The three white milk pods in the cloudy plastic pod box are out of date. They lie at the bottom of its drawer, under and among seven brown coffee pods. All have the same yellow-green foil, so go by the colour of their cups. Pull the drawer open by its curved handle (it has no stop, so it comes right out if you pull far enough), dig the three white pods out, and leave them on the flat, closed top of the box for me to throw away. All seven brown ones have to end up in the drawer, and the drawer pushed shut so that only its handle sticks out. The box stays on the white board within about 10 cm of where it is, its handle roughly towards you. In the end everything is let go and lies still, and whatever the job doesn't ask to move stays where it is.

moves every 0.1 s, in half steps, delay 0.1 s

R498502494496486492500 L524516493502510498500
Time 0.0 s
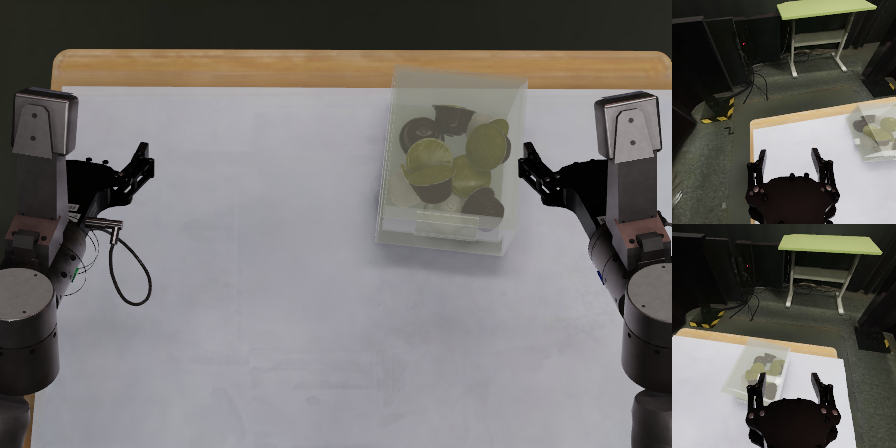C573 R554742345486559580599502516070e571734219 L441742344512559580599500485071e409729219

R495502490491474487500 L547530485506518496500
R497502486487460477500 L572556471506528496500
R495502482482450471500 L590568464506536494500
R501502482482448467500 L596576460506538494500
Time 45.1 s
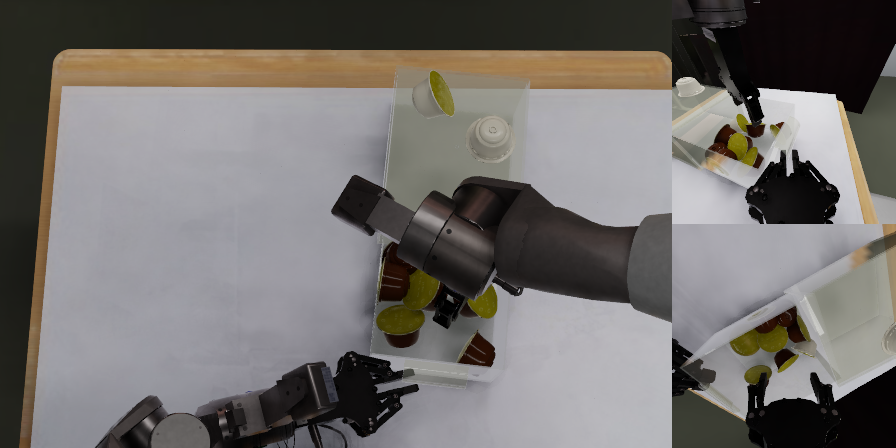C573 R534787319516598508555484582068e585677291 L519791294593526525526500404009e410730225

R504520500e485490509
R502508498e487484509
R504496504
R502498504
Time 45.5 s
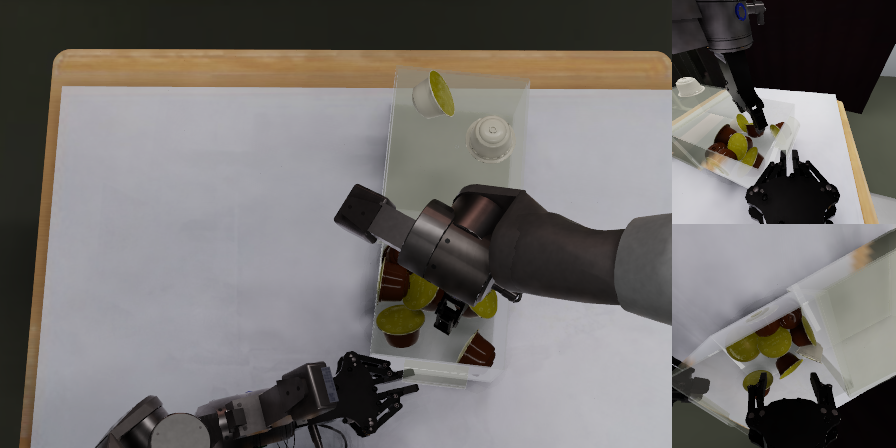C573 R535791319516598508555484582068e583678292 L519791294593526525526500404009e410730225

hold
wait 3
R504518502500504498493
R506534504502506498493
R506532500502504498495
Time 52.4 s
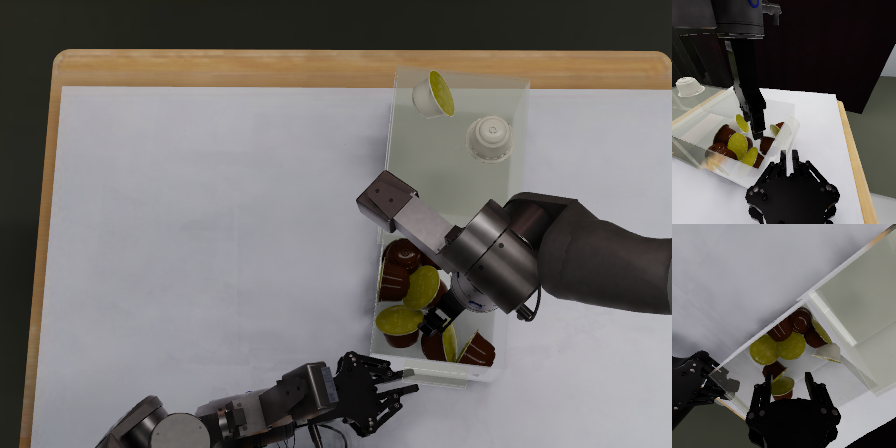C573 R529789316494599509569498573048e591675288 L519791294593526525526500404009e410730225

R508496532547484481475
R506504536547482483483
R512514537545482481477
R514520537545484481485
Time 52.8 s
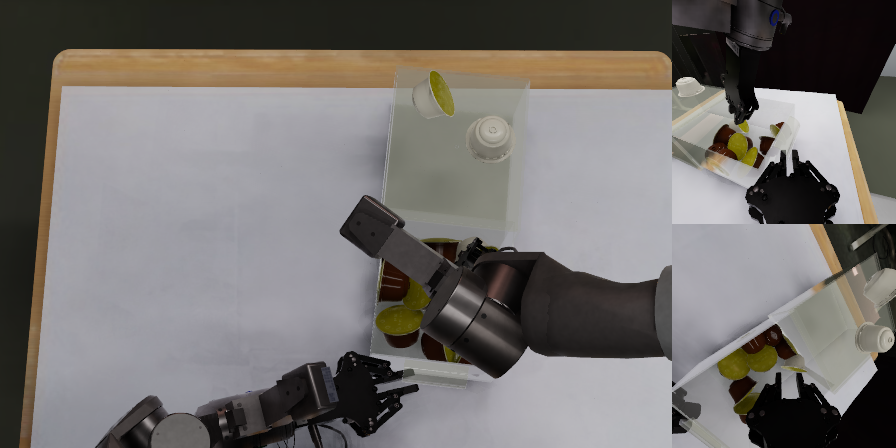C573 R532787326504590544557462572019e590679288 L519791294593526525526500404009e410730225

R512520525531488486485e489550491
R509520513519492491493e499544486
R506512508510498495500
R504506500
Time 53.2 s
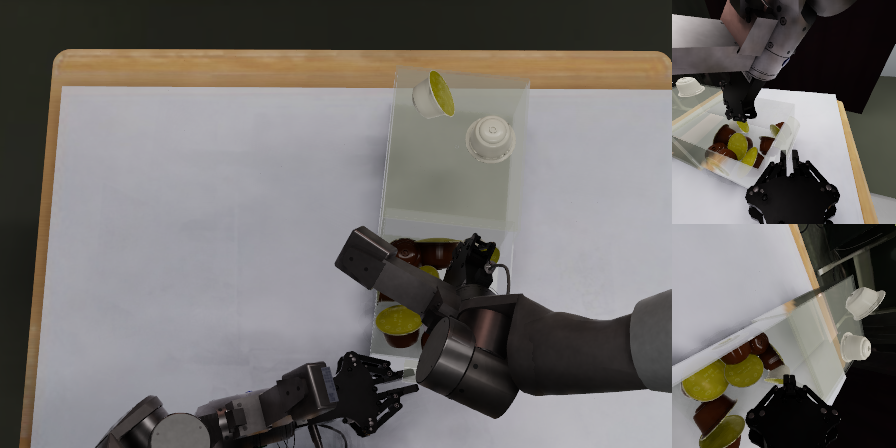C573 R534790332508578562548442566000e588686287 L519791294593526525526500404009e410730225

hold
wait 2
R499506508
R499514514
R501518514
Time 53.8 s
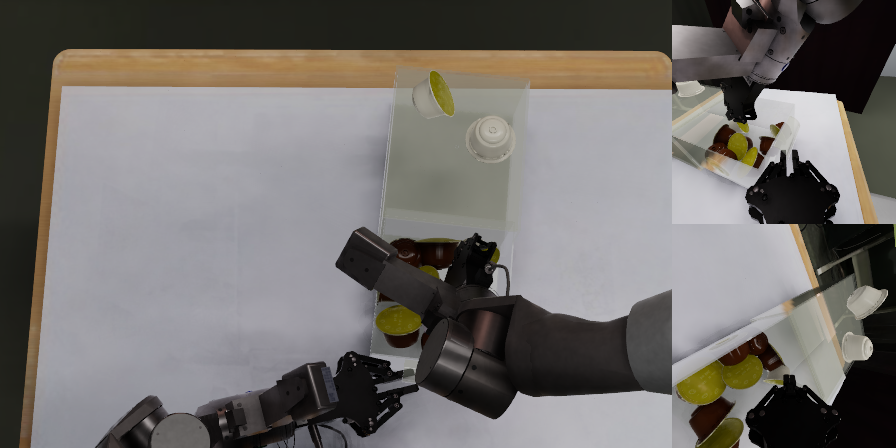C573 R534791333509577563547441566000e587687287 L519791294593526525526500404009e410730225

R501518512
R502514506e505516492
R502508498e509514489
R509508485496502500500
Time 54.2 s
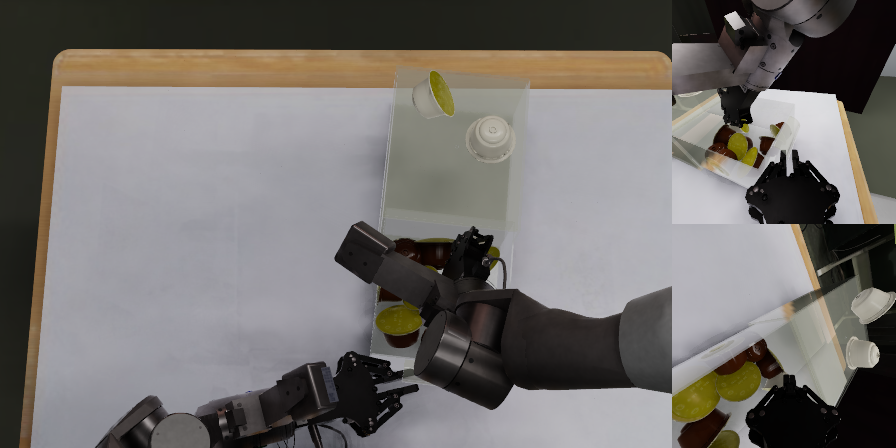C573 R534794335508577563547441566000e586689287 L519791294593526525526500404009e410730225

R511504479496500500500
R512502473
R516502471
R516504471496498498500
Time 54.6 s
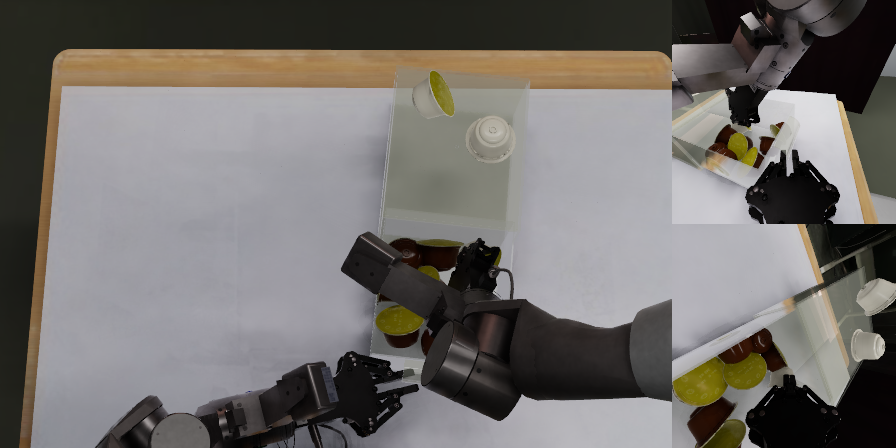C573 R536795331508578562547442567000e589690285 L519791294593526525526500404009e410730225

R516506469494498498500
R510498473e523506483
R505492478e521508483
R501486482492496499514
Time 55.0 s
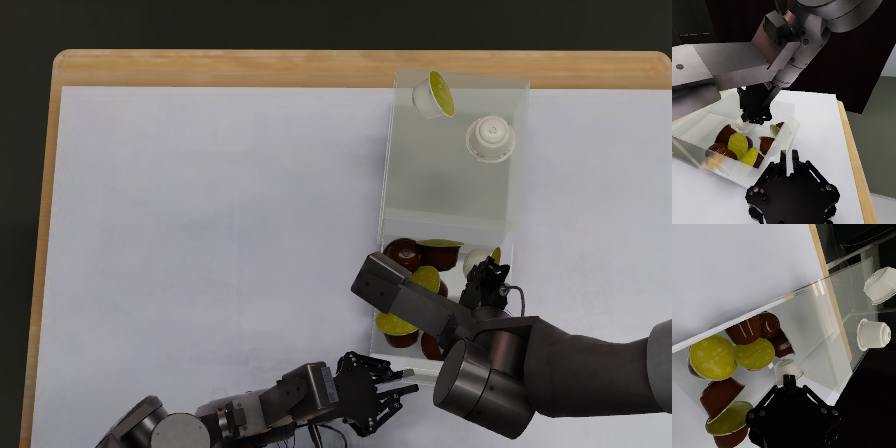C573 R538795326508580560546443569000e592689283 L519791294593526525526500404009e410730225

R499480486488490497509
R502474496488490499528
R504476494486492499521
R504478498490492497539
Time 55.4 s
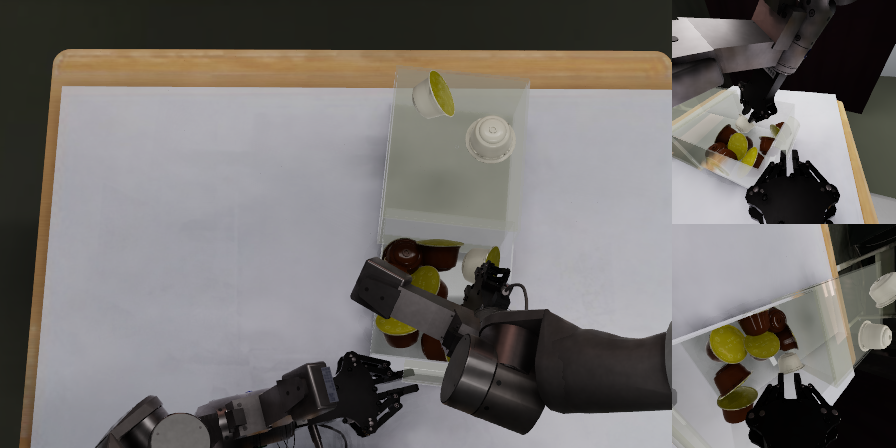C573 R537791322506584553541449576021e595686283 L519791294593526525526500404009e410730225

R502480498492494499528
R502488498494496498531e512492495
R502492500496498498518e512498493
R500496498498500500510
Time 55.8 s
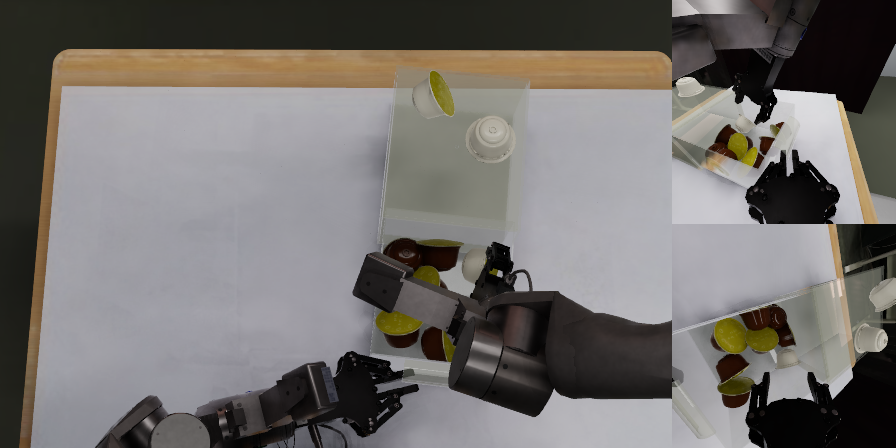C573 R538788322506587549537453580063e597682283 L519791294593526525526500404009e410730225

hold
hold
hold
hold
R498510504498486492482
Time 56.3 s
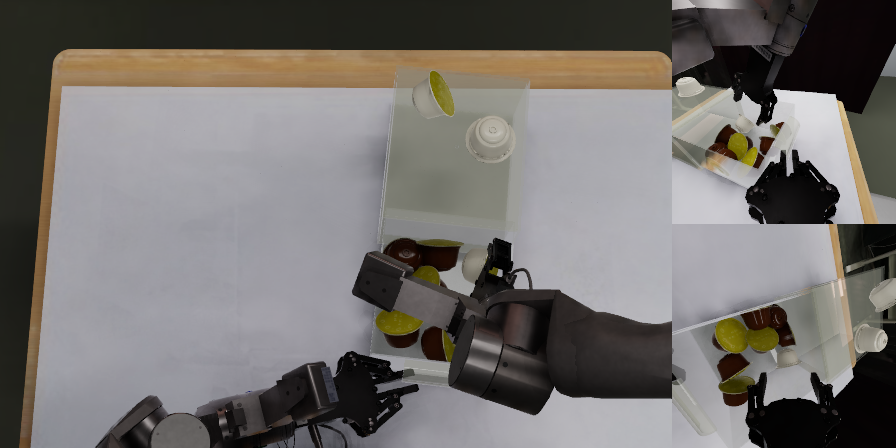C573 R538788322506587548537453580069e596682283 L519791294593526525526500404009e410730225

R497518510495474482482
R495518514495470476488
R493516518496470476500
R497520520497480484500
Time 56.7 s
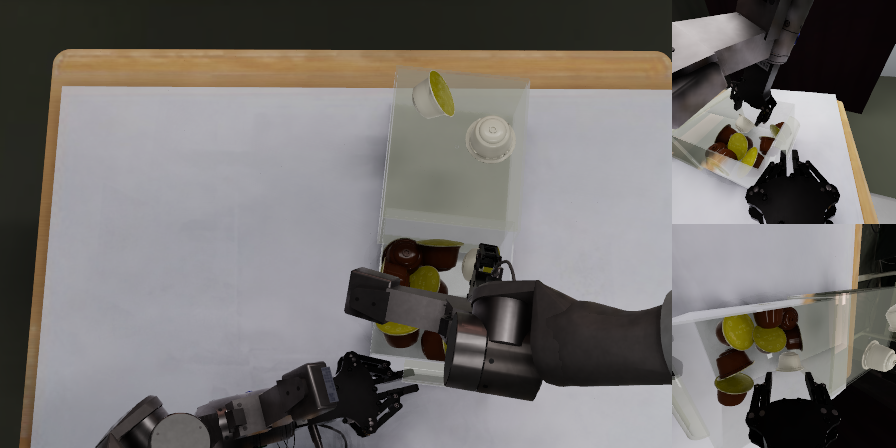C573 R537791323508588546517453587052e591680287 L519791294593526525526500404009e410730225

R501526520499490492500
R503528520e492522499
R503526512e500526494
R502524506
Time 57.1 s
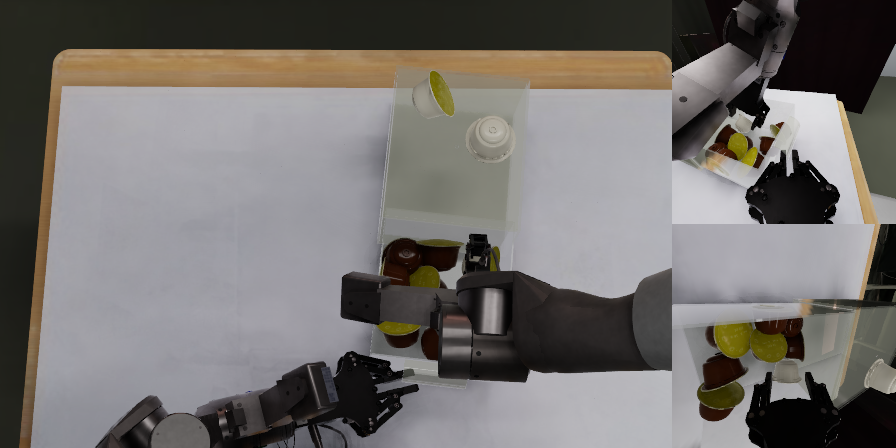C573 R537796327510588546507453588052e586681290 L519791294593526525526500404009e410730225

R502514504
R500510506
R498512506
R500514506
